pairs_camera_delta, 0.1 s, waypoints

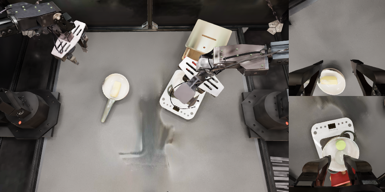R 166 -37 683, -8 26 96, -75 -65 11, 27. L -240 -149 730, 4 35 94, 42 -85 30, 51. Camera 766, -3 -35 -94

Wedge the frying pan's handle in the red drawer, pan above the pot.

R: position x=-60 y=+2 z=-2 rotation rx=+0.0 ry=-0.5 rz=+0.1 grip=+1 | L: position x=+0 y=+0 z=-1 rotation rx=-0.4 ry=+0.5 rz=+0.3 grip=+1
